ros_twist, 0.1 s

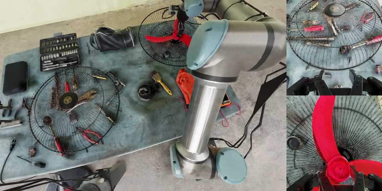R 761 -392 77, 0 -1 -100, 95 -31 0, 58. L 443 603 120, 1 -43 -90, -100 -4 0, 63. Camera 148 4 757, 33 -8 -94, -25 -97 0

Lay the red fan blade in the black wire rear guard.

right_twist: {linear: {x: 0.001, y: -0.001, z: -0.017}, angular: {x: 0.00, y: 0.00, z: 0.00}}
right_gripper: {position: 0.018}
left_twist: {linear: {x: 0.000, y: 0.000, z: 0.000}, angular: {x: 0.00, y: 0.00, z: 0.00}}
left_gripper: {position: 0.063}
